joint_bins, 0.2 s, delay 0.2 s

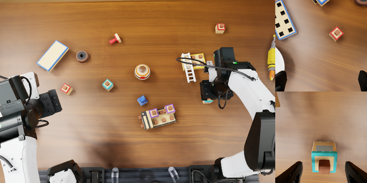R joints -1 98 60 -51 1 -2, 288 -248 51, 1 0 -100, 2 -100 0, 53. L joints 21 58 55 -57 1 3, 234 329 195, 48 14 -87, 28 -96 0, 85. Camera 33 30 903, 31 0 -95, -2 -100 0

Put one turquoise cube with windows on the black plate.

128 130 126 132 128 128 143 128 128 128 128 128 128 228
